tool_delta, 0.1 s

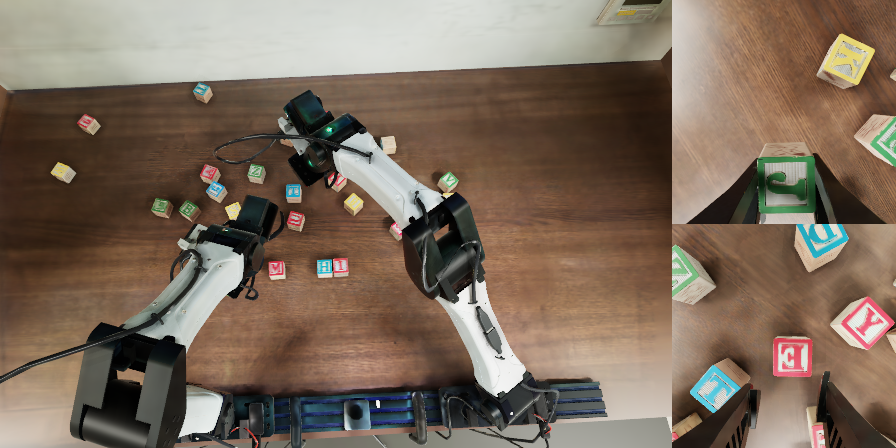R -61 841 457, -25 92 29, 76 0 65, 41. L -213 841 234, -36 92 16, 44 2 90, 30. Camera 908, -1 93 36, 100 1 0

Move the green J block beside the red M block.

R503503498499501501499 L501500499500500500485
